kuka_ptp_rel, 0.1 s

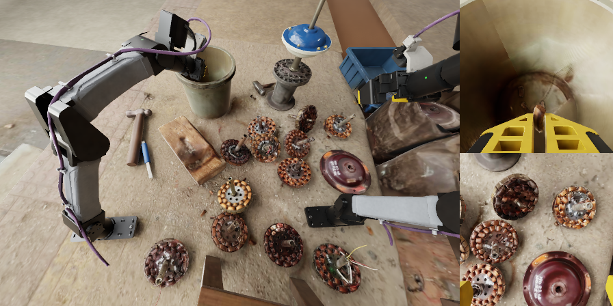R joints -12 78 98 -83 -5 -12, 277 -445 315, 46 -1 -89, 1 -100 1, 93. L joints -33 130 129 -38 -3 -1, 525 68 233, 67 -38 -64, -50 -86 -1, 4. Camera -33 -5 617, 45 -5 -89, -5 -100 3

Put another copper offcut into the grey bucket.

L: PTP_REL {A1 -0.01, A2 -0.09, A3 -0.27, A4 0.31, A5 -0.08, A6 -0.07}
L: GRIP(0.0)
